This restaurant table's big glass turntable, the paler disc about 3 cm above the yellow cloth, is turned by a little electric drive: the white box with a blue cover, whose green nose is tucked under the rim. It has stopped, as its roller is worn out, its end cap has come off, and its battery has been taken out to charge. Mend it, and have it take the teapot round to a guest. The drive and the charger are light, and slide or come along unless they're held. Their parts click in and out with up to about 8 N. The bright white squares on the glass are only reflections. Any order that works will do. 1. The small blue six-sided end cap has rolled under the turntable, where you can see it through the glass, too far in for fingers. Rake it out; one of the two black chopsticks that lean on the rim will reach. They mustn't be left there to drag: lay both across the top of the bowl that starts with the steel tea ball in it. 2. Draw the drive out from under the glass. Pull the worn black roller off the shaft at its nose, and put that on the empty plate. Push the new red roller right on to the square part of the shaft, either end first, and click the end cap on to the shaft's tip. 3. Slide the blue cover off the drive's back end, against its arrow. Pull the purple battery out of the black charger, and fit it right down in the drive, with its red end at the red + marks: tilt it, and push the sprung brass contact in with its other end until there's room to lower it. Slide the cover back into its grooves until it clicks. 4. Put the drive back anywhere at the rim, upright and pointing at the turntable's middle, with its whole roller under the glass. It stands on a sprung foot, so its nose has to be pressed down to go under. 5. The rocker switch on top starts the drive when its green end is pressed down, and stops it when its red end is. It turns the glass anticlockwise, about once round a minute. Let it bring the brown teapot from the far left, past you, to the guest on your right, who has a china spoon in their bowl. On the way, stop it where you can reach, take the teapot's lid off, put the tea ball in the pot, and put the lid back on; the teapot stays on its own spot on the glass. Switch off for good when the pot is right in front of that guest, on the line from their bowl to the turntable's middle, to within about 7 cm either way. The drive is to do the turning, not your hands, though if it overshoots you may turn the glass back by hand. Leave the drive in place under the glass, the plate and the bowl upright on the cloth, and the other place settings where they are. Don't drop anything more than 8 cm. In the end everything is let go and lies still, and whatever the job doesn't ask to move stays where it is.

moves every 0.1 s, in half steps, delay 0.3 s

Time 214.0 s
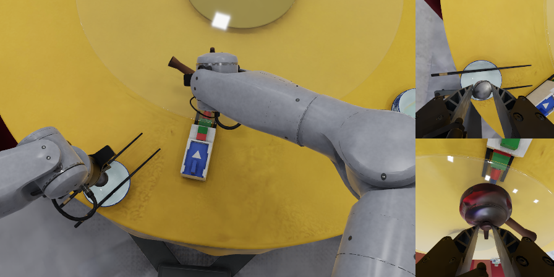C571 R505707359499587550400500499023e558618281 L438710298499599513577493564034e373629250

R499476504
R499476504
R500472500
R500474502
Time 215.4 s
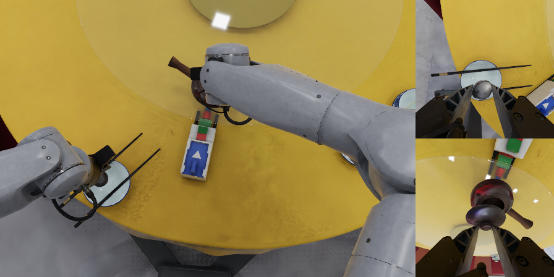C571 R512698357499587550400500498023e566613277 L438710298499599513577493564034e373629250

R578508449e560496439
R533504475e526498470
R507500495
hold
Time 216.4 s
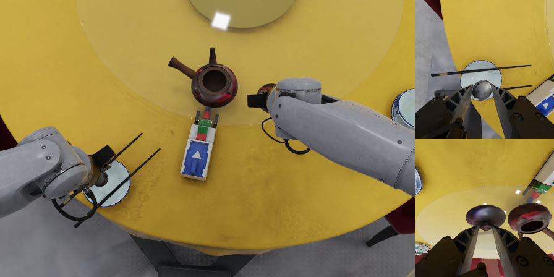C571 R539702344500587550400500499023e587612262 L438710298499599513577493564034e373629250

L612508622526538484490e555518577
L635500629530548484490e569510591
L647490629531558488490e582494600
L650478619529564494490e595476602
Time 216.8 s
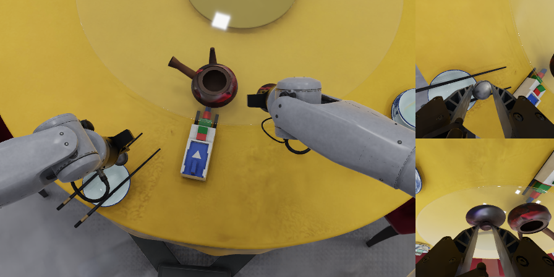C571 R539702344500587550400500499023e587612262 L452712314511597524585479548034e379632259

L644466609530566500490e603458599
L628460595529564506490e607442588
L607454584526560515490e607430574
L581448576523554521490e603424558
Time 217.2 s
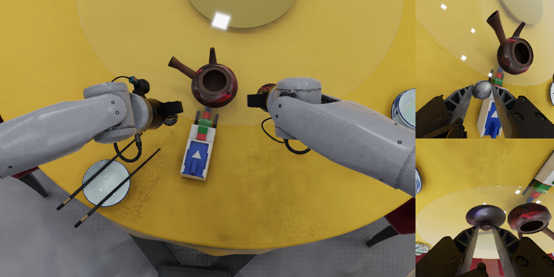C571 R539702344500587550400500499023e587612262 L481710338532589534594465503034e395630277

L558444569519546522490e593426542
L537444560517536522490e578434525
L519452548513524518490e558446514
L510468529508514511490e535466507
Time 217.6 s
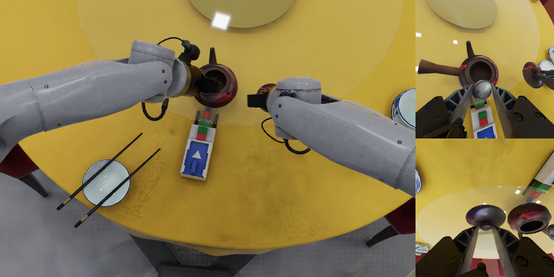C571 R539702344500587550400500499023e587612262 L502702352538586533588477459034e415618291

L502486516505506505490e514486502
L501498504
hold
hold
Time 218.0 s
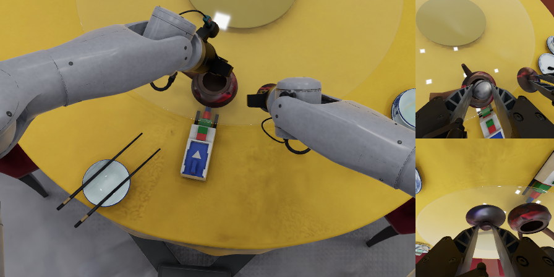C571 R539702344500587550400500499023e587612262 L506694360535588533582489444034e425609294

hold
L498538500e508520501
L498608498e524558501
L496634486e528570498
L496584482e518544498
L501522494
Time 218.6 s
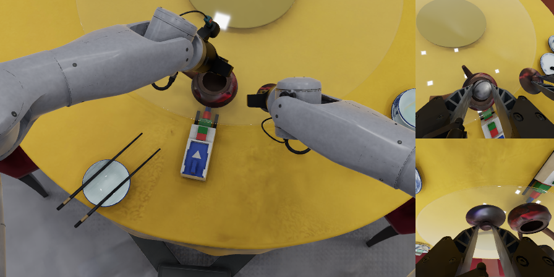C571 R539702344500587550400500499023e587612262 L506698361535587535582490444034e427610294

L502498502
hold
hold
hold
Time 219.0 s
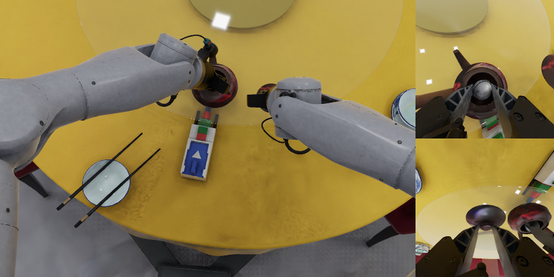C571 R539702344500587550400500499023e587612262 L505712359534588533582490444034e430618294

L502500500500498500514
L500500500500500500509
L502500498500500500506
hold
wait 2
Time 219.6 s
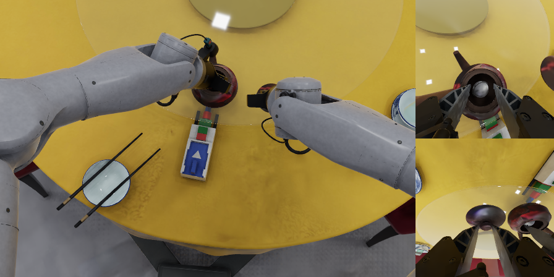C571 R539702344500587550400500499023e587612262 L505712359534588534582490444043e430618294

L500488500
L500476500
L501474504
L499474504
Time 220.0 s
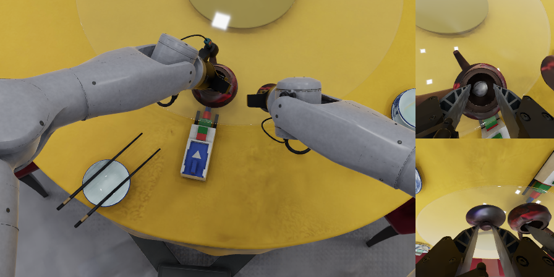C571 R539702344500587550400500499023e587612262 L505712359534588534582490444043e430618294

L498472502
L498476502
L498474502
L498472500
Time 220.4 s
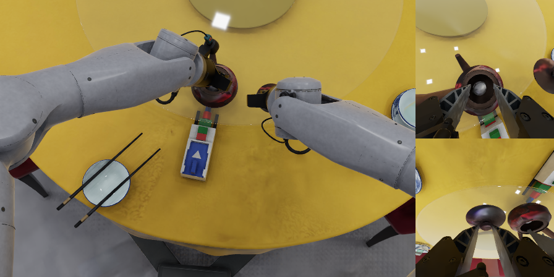C571 R539702344500587550400500499023e587612262 L506708359534588534582490444043e429616294

L501474504
L500474502
L498472500
L498474502
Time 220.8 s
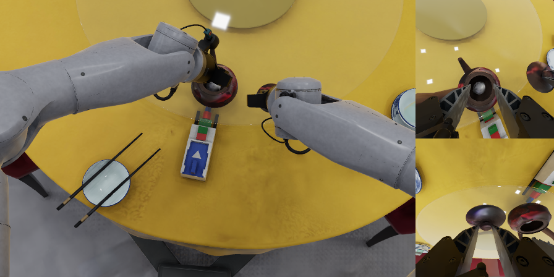C571 R539702344500587550400500499023e587612262 L506703359534588534582490444043e427613294

L499486504
L498496502
hold
hold
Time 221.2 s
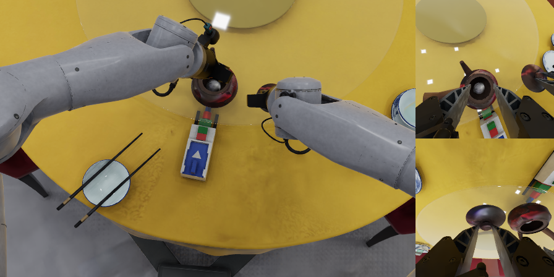C571 R539702344500587550400500499023e587612262 L506699359534588534582490444043e426611294

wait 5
L488498504e490498499
L459492514504502499500e467496494
L420486523510504497500e434492487
L386482526512506496500e404490475
L359480520512506498500e388488461
L347476505514506496500e377488446
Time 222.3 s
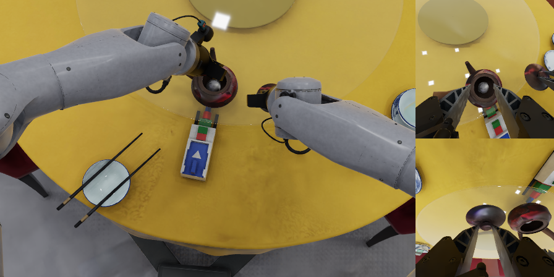C571 R539702344500587550400500499023e587612262 L500697361535587535581491443043e421610293

L347476489514508496500e377488430
L354480470510510499500e386492421
L373480459510510499500e402496417
L397482456508508499500e420498420
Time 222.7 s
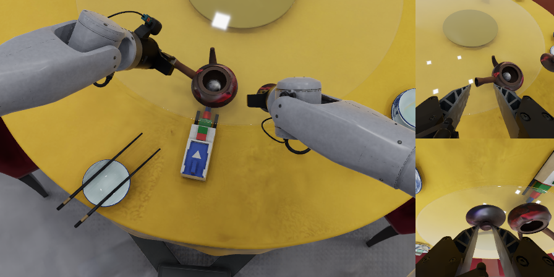C571 R539702344500587550400500499023e587612262 L473692364539582542577495437043e400608285

L424490458504506499500e443500435
L456494472e466500458
L484496488e485500482
L499498494
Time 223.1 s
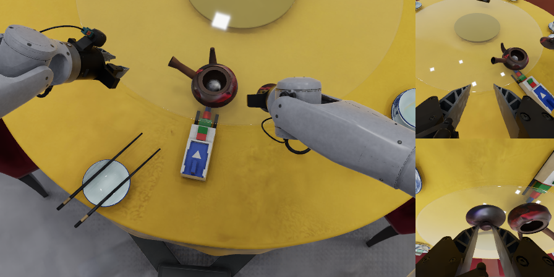C571 R539702344500587550400500499023e587612262 L450689357542579544573500431043e382607270

L504500497
L504502497
L504500497
hold
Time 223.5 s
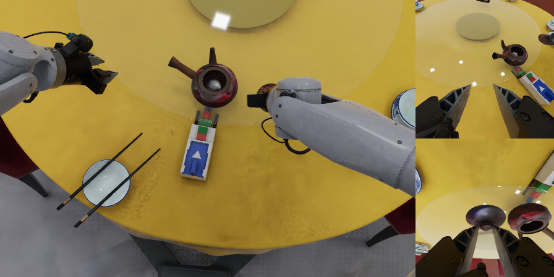C571 R539702344500587550400500499023e587612262 L445688355542579544572500431043e379607266

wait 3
R489498510e493504507
R457492536502500498490e466512533
R410484563504498497490e432522562
R364482569e404532576
R344484558500498502490e391538572
R349490535497498505490e397536557
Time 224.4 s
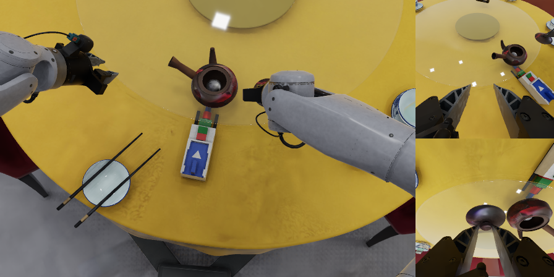C571 R535701349501586550400502500023e583614266 L446688355543579544572500431043e378607266

R391496515497498505490e428524534
R448500503e466512515
R486502500
hold
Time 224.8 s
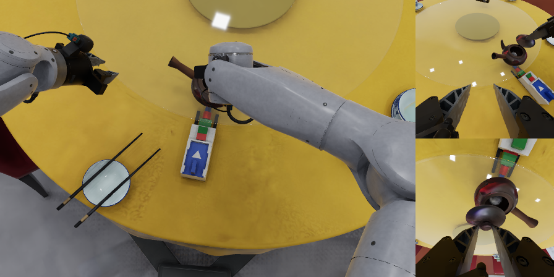C571 R509697359500586550400500499023e566620277 L446688355543579544572500431043e378607266

hold
hold
R500520498e496510501
R500558500e488526500
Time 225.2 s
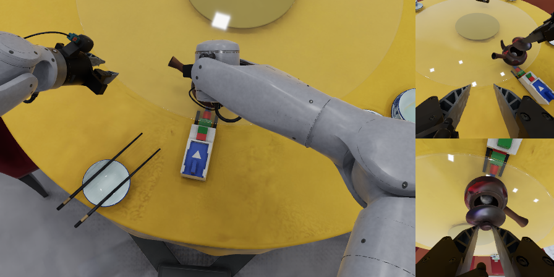C571 R505698359499587550400500499023e562621279 L446688355543579544572500431043e378607266

R499570496e484530500
R499544492e490518499
R498512498
hold
hold
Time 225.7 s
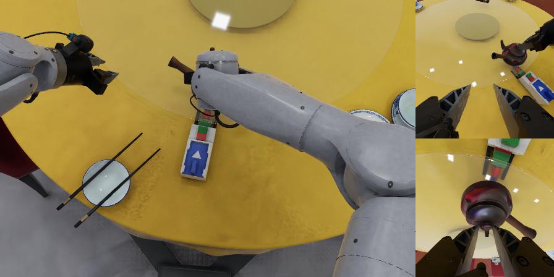C571 R506706359500587550400500499023e560625279 L446688355543579544572500431043e378607266

hold
hold
R498500500500500500519
R498500500500500500519
R500500500500500500513
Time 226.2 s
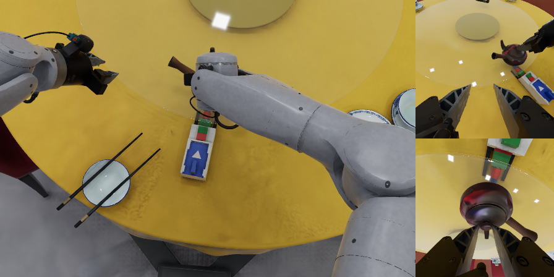C571 R505707359500587550400500499023e560625279 L446688355543579544572500431043e378607266

hold
hold
hold
hold
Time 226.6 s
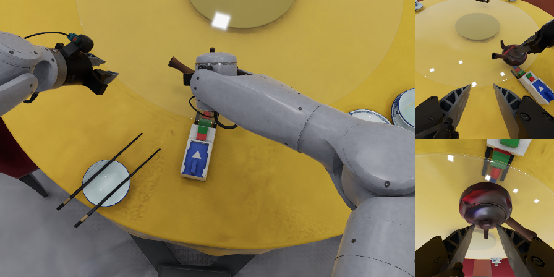C571 R505707359499587550400500499040e560625279 L446688355543579544572500431043e378607266

R500488500
R500476500
R500476500
R500476500
R500472500
R498476502
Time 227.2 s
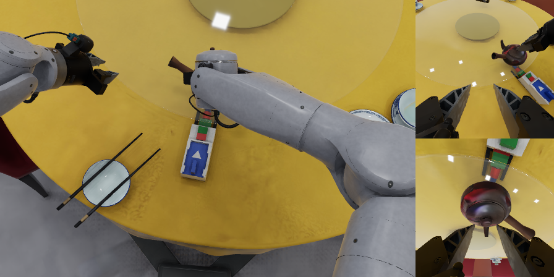C571 R505705359499587550400500499040e560624279 L446688355543579544572500431043e378607266

R498474502
R500472498
R500474502
R500488502
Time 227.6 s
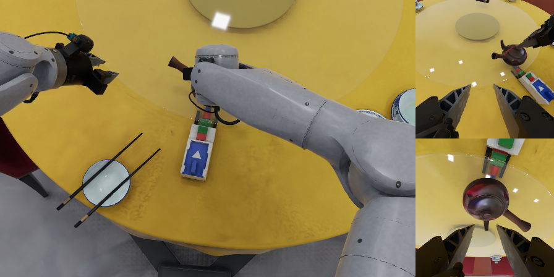C571 R505701359500587550400500499040e561622279 L446688355543579544572500431043e378607266

hold
hold
hold
R489520465488500502500e502510498
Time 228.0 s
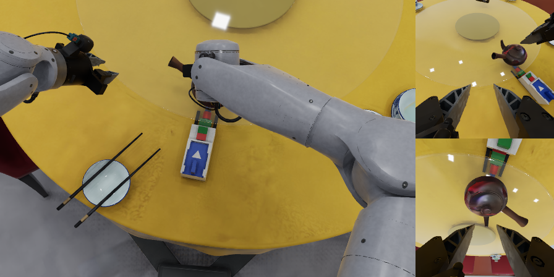C571 R505697359499587550400500499040e562621279 L446688355543579544572500431043e378607266

R468564389466502505500e503532492
R453592325448502507500e506550485
R458576342454498506500e504546485
R480534426478498503500e503524492
R496508482
hold
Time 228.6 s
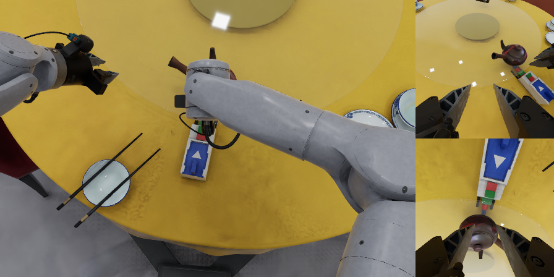C571 R499709336497596527400497501040e562626277 L446688355543579544572500431043e378607266

hold
hold
R500512498500500500461
R500520500500500500461
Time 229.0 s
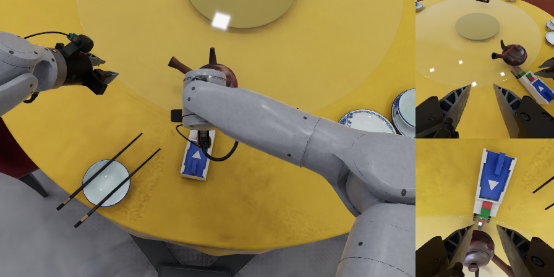C571 R498711331496598522400496501040e563629277 L446688355543579544572500431043e378607266

R500524500500500500475
R500522498500500500494
R500514498
R500514498
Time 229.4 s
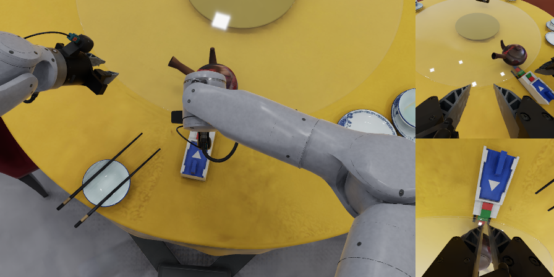C571 R498713331496597522400496501003e562630276 L446688355543579544572500431043e378607266

R498514500
R500516500
R500514500
R500514500
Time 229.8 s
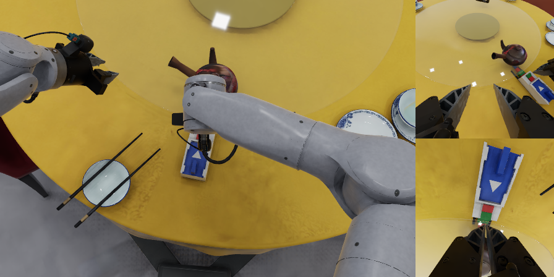C571 R498716331496597522400496501000e562631276 L446688355543579544572500431043e378607266

R498514498
R498512500
R500508500
R500508500
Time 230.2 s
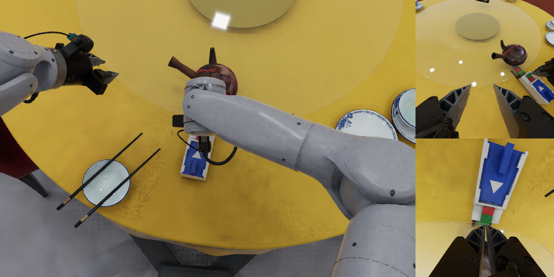C571 R498719331496598522400496501000e561632276 L446688355543579544572500431043e378607266

R500508500
R500510500
R500510500
R500510498
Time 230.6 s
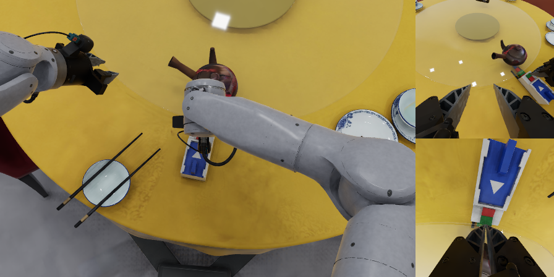C571 R498720331496598522400496501000e561633276 L446688355543579544572500431043e378607266

R500510500
R498512500
R500512498
R500512498
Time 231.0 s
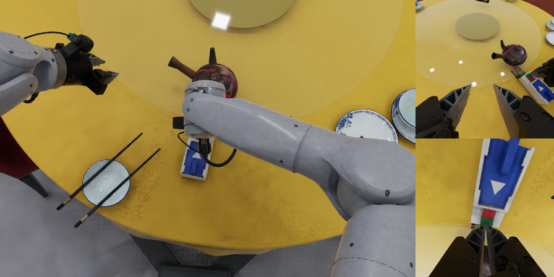C571 R498721331496597522400496501000e560633276 L446688355543579544572500431043e378607266

R500510498
R500508498
R499506496
R499506496
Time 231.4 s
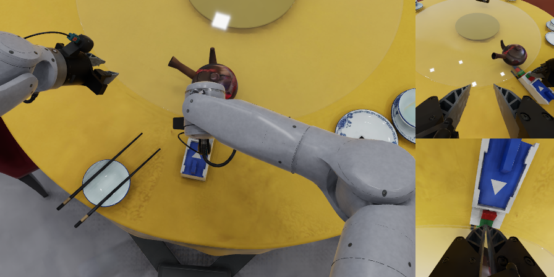C571 R498723331496597522400496501000e560634276 L446688355543579544572500431043e378607266

R499504496
R499504496
R499504496
R499504496
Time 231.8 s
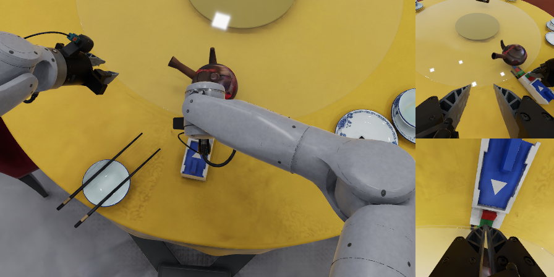C571 R498723331496597522400496501000e560634276 L446688355543579544572500431043e378607266

R499504496
R499504496
R499504496
R499504496
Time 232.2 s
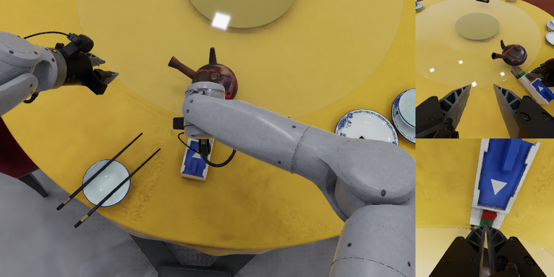C571 R498723331496597522400496501000e560634276 L446688355543579544572500431043e378607266

R499504496
R499504496
R499504496
R499492496
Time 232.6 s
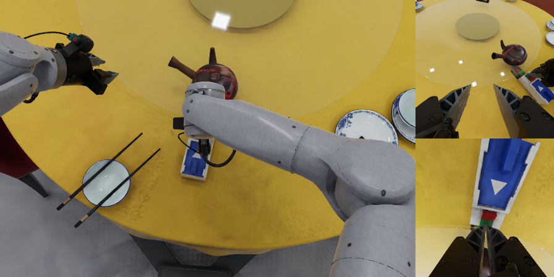C571 R498723331496597522400496501000e560634276 L446688355543579544572500431043e378607266

R499480496
R500470500
R501476508
R501486504
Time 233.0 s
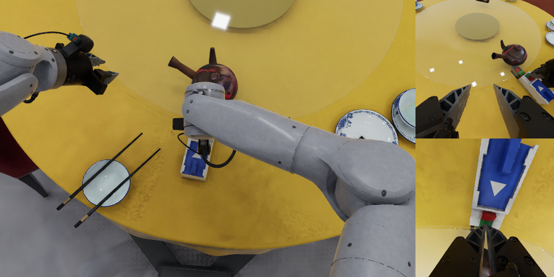C571 R498723330496598522400496501000e560634276 L446688355543579544572500431043e378607266

R501494496
R499494494
R499496494
R499498494
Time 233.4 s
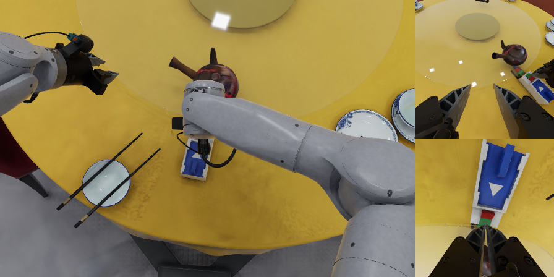C571 R497720329496598521400496500000e561633276 L446688355543579544572500431043e378607266

R501498494
R502498498
R502498498
R501496496
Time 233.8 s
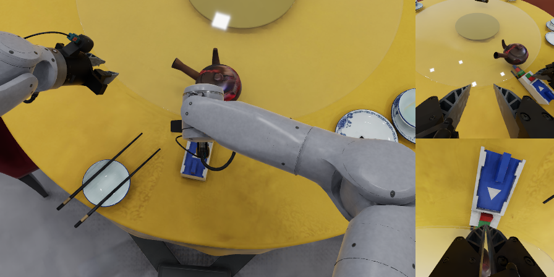C571 R497720328496598522400496500000e561633276 L446688355543579544572500431043e378607266

R501496494
R499498496
R499498496
R499498496
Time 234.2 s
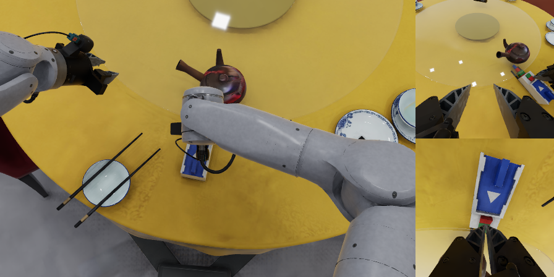C571 R497720326496598522400496500000e562633275 L446688355543579544572500431043e378607266

R501498494
R501498496
hold
R503496504
